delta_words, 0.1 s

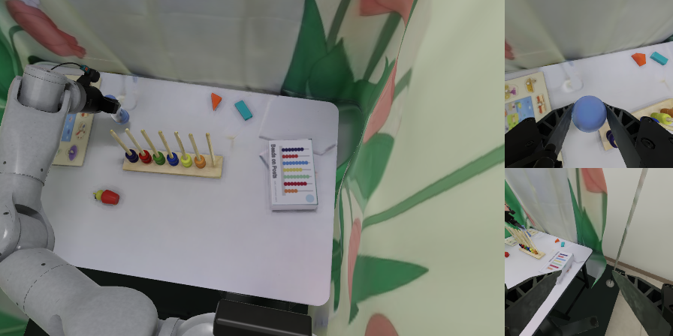R 402 773 192, -35 52 78, 93 7 37, 78. L -379 944 492, 21 90 38, 92 -5 -38, 45. Camera 1092, 0 95 32, 100 0 0

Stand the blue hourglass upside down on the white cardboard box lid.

R left 13 down 2 away 2 tipaway 1 ccw 3 tipleft 1 L right 7 up 11 away 2 tipaway 2 cw 2 tipright 2 close 45
